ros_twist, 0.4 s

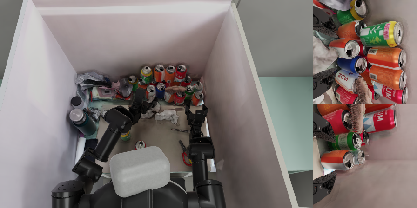R 554 -313 101, 91 -19 -38, -21 -98 0, 72. L 598 -25 119, 72 -32 -61, -37 -93 5, 73. Camera 35 -42 1292, 40 -2 -92, -2 -100 1

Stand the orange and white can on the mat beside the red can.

right_twist: {linear: {x: 0.000, y: 0.000, z: 0.000}, angular: {x: 0.00, y: 0.00, z: 0.00}}
right_gripper: {position: 0.072}
left_twist: {linear: {x: 0.027, y: 0.015, z: 0.010}, angular: {x: 0.11, y: 0.04, z: 0.08}}
left_gripper: {position: 0.072}
